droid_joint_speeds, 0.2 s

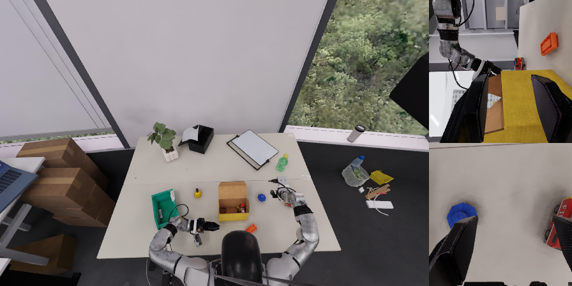R joints -84 -67 64 32 103 61 -16, 395 -259 104, 53 -4 -85, 0 -100 5, 67. L joints -46 72 -61 6 63 -57 55, 203 73 111, 0 -100 -2, -1 2 -100, 38. Camera -57 70 1039, 65 3 -76, 3 -100 -1

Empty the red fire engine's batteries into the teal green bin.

[0.30, -0.18, -0.05, -0.07, 0.11, -0.26, -0.08, 0.19, 0.00, 0.00, 0.00, 0.00, 0.00, 0.00, 0.00, 0.56]
